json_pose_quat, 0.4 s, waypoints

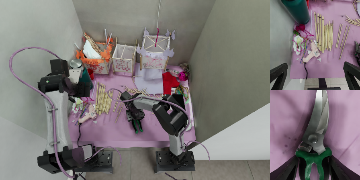R 240 -5 18, 0 0 -100, 27 -96 0, 49. L 272 274 307, 45 0 -89, -2 -100 -1, 90. Camera -117 10 932, 53 -2 -85, -1 -100 1
{"right": {"position": [0.240, -0.005, 0.018], "rotation": [0.000, -0.991, -0.135, 0.001], "gripper": 0.049}, "left": {"position": [0.272, 0.274, 0.307], "rotation": [0.003, -0.972, 0.009, -0.233], "gripper": 0.090}}

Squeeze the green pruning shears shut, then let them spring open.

{"right": {"position": [0.239, -0.006, 0.018], "gripper": 0.090}}
